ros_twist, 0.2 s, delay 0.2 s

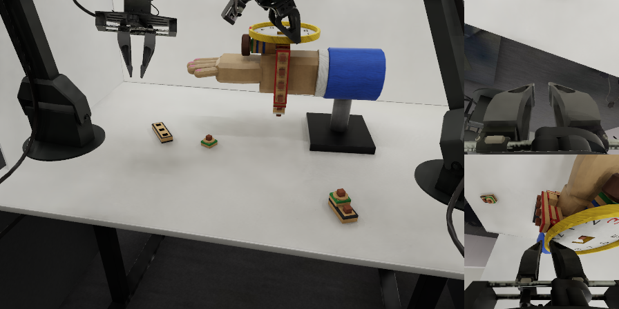R 387 -36 283, 17 -48 -86, 94 34 0, 13. L 191 249 252, -50 -8 -86, 34 -93 -11, 13. Camera -451 -73 476, 84 17 -52, 20 -98 0

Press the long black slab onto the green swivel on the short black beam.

right_twist: {linear: {x: -0.016, y: 0.033, z: 0.056}, angular: {x: 0.00, y: 0.00, z: 0.00}}
right_gripper: {position: 0.013}
left_twist: {linear: {x: 0.030, y: 0.011, z: -0.018}, angular: {x: 0.00, y: 0.00, z: 0.04}}
left_gripper: {position: 0.053}
